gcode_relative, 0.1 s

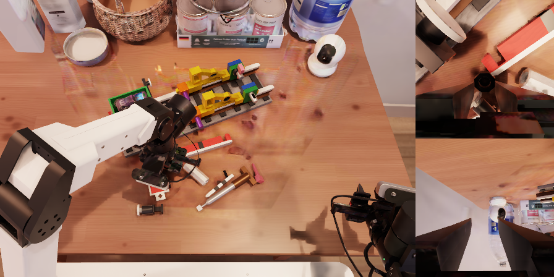R 213 -335 149, 80 -13 -58, 17 99 1, 32. L 313 82 13, 4 0 -100, -28 -96 -1, 25. Camera 3 -4 784, 45 -2 -90, 2 -100 3

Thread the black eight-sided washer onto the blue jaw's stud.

T1 G91 G1 X0.0 Y0.0 Z0.0 A0.0 B0.0 C0.0 S30.8
T2 G91 G1 X1.7 Y0.0 Z5.5 A0.0 B0.0 C0.0 S12.7
